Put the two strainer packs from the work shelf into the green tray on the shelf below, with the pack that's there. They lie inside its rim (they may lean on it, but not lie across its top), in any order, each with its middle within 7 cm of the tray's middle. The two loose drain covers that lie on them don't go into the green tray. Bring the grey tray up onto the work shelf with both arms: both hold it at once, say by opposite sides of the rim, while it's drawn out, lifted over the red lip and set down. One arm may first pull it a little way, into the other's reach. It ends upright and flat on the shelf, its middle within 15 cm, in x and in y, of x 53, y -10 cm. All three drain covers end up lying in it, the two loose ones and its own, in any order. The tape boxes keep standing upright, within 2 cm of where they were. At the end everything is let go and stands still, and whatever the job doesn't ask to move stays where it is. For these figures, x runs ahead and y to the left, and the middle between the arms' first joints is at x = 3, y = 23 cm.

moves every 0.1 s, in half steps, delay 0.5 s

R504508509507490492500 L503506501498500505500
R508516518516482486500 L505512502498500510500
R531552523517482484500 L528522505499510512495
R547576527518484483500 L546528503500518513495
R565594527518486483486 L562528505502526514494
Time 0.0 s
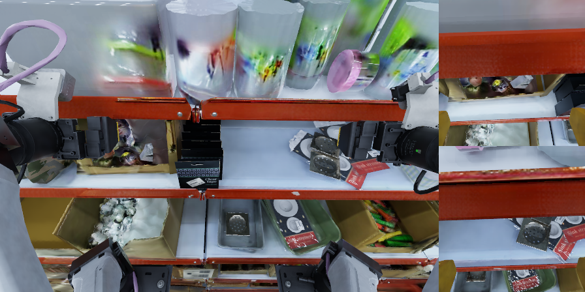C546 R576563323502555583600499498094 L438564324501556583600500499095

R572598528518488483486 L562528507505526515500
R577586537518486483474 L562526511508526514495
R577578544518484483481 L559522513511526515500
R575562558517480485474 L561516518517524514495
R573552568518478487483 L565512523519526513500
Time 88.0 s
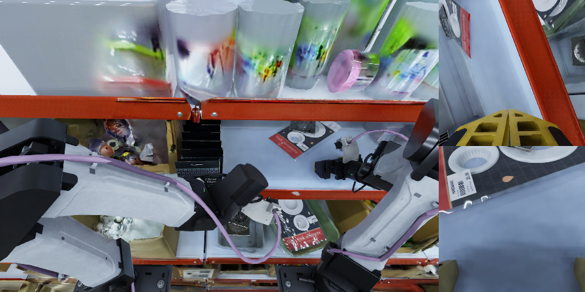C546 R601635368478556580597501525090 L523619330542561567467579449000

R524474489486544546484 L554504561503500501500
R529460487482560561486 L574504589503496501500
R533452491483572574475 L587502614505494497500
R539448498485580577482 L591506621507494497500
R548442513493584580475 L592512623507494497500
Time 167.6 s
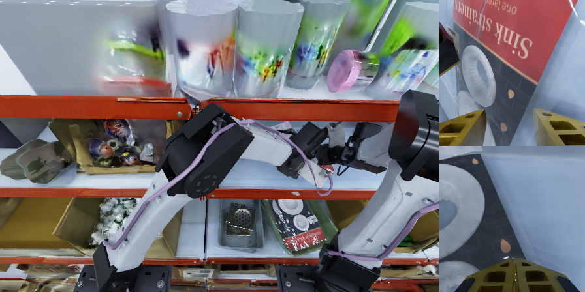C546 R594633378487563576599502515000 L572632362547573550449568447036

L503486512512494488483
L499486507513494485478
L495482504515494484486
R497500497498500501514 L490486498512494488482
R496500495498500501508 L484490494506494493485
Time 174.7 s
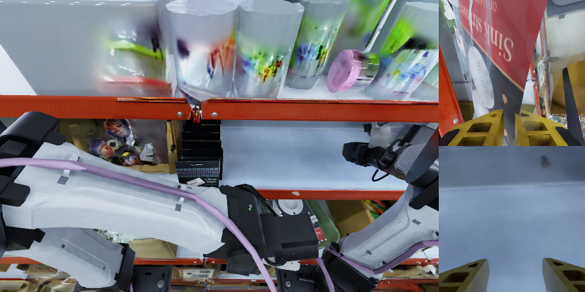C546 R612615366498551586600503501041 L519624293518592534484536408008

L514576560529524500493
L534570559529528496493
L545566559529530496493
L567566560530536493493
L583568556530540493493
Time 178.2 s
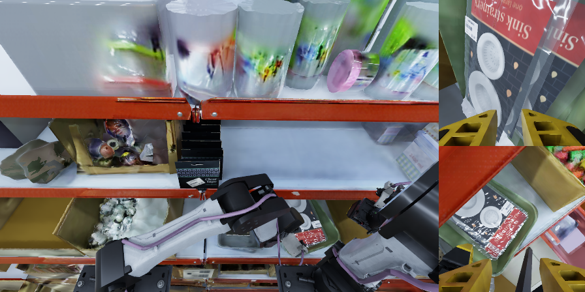C546 R608645315515591540575516436037 L572693334557570544435571472020

R512494501501506493500 L489510485
R508496503500504496500 L489510485
R505496502 L491508489
R503496501 L495504494
R503496501
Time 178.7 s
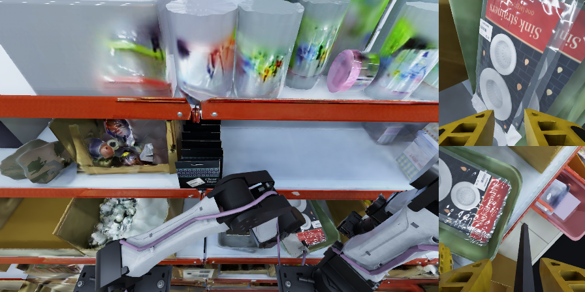C546 R605657309514596523564509423037 L572688332559568544437572472023

hold
hold
hold
hold
R473532479488506508500 L490486511489472476500
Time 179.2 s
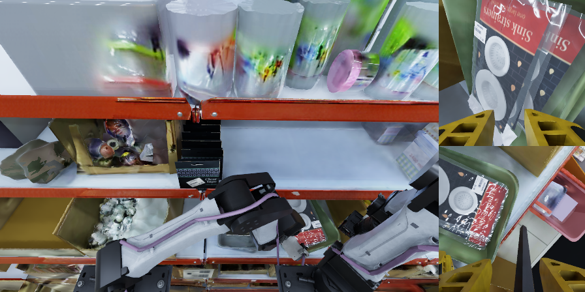C546 R606657309516596522562508422037 L571689331558569544436571472023

R446562459477512517500 L480470523477444455500
R427572446471510522500 L448470526467420438500
R427564441471508522500 L429472528462408432500
R463532467483506510500 L409476526458402427506
R489514485493504503500 L400482526457398425506
R499506494 L395482526459396420505
R499506494 L395482526461396419500
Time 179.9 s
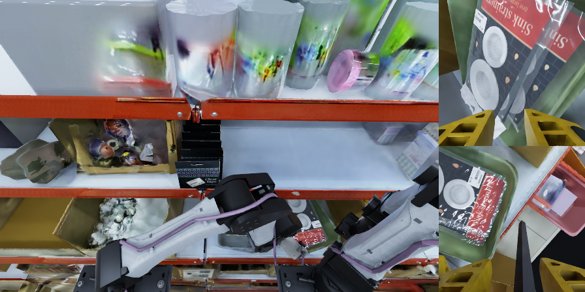C546 R601662306512598516561506421037 L567689331556567548447574458023

R497506493 L392484528462394416500
R496506491 L390490529462394416500
R496504491 L391494526463394416505
R497504495 L389502522464394417505
R497502497 L391512517465396419500
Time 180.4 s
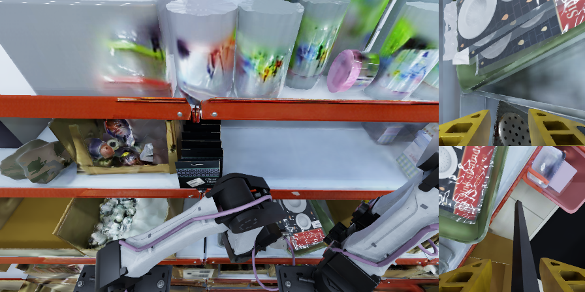C546 R595667301506600507559502419037 L545689331546564561507566425030

R497502497 L389524513466398421500
L394536509468406431500
L393550503471414441500
L407554499476434463500
L421550495484452479500
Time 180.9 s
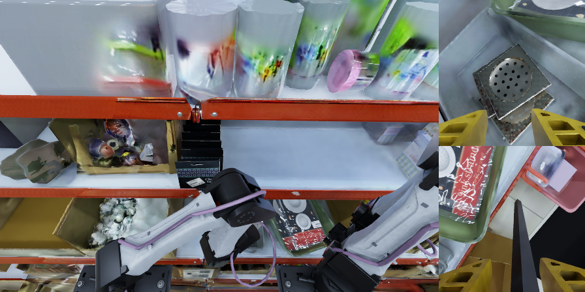C546 R594667301505600506559502419037 L524688332532564570574529440034

L445538495490472492500
L458530495495484498500
L463524495497490503500
L464524494497494508500
L464526493498494510500
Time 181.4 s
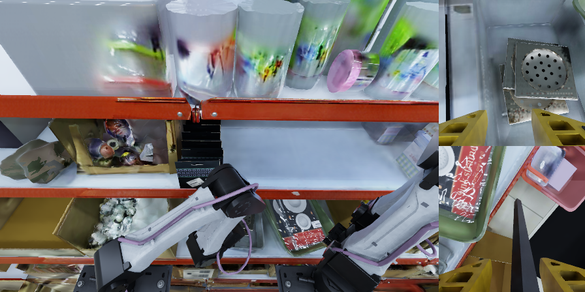C546 R594668301505600506559502419037 L509692334520567572598487484035

L464526493498496510500
L469522494498496510500
L481510498501498506500
L495500503
hold
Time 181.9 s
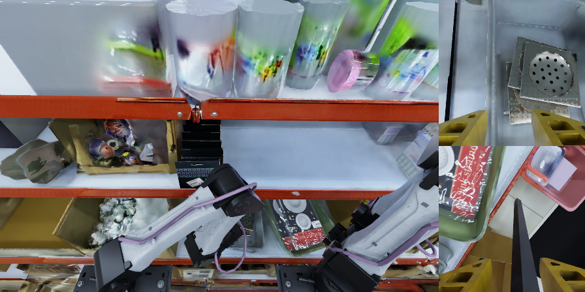C546 R594668301505600506559502419037 L507693334519567572598480493035

hold
hold
hold
hold
hold
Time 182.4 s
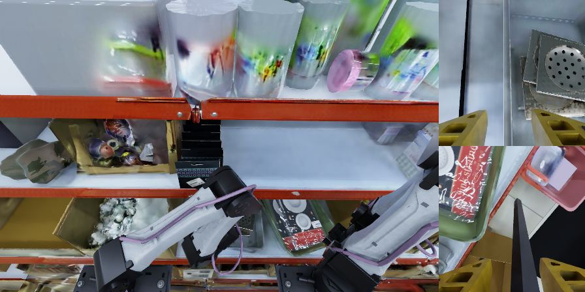C546 R594668301505600506559502419037 L503696333515568571598483495035

R501510511503492503500 L502510499
R502522519508482503500 L504518498500498500500
R490544518508474512500 L506532499500498500495
R484560518508468516500 L509540500499498498495
R481574520509466520500 L508542498497498499488
R477580522511464519500 L506540495497500499491
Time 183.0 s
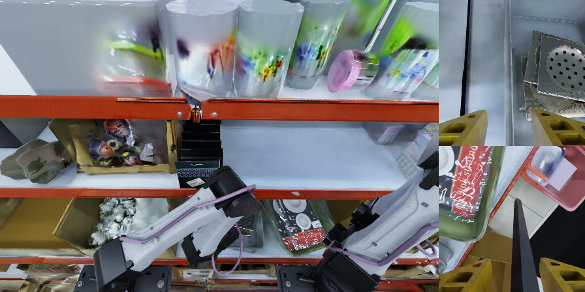C546 R594668301505600506559502419037 L503696333515568572599484495035

R469582528514464516500 L506528495497500499482
R460584534518464511500 L506520495497500499486
R437570535518460510500 L506510495497500499484
R418556533517456508500 L506508495497500499492
R418530538518458501500 L503508492
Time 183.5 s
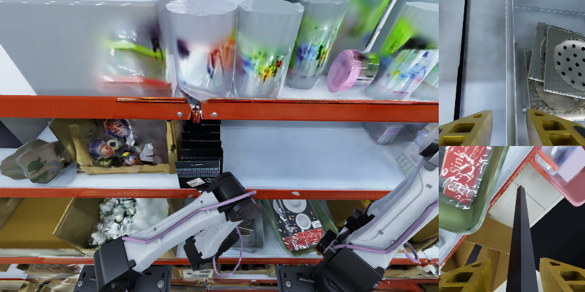C546 R589679299492600502568507427037 L503703334514568572599485495024

R423512538521462497500 L503508492
R426494536522470494500 L493504490498496501500
R430486534522476494500 L485502487500490500498
R432482540524480495500 L470500478499488503498
R435482545529482496500 L457502469500486504498
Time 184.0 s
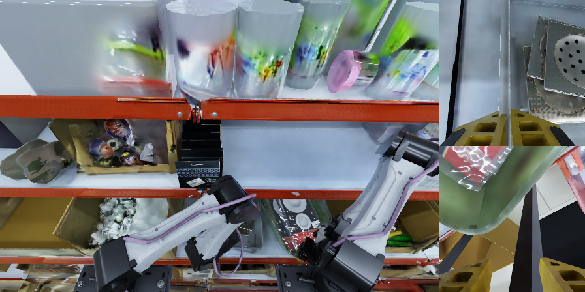C546 R577694301483599501583515447037 L504705334514568572599484495002

R431488551531482497500 L448502464499488507498
R429492552533480496500 L447502465499488507498
R429500557534482498504 L455506470497492508498
R433506561535484499500 L462508474495494509498
R441514564531488501500 L469508481497498508498
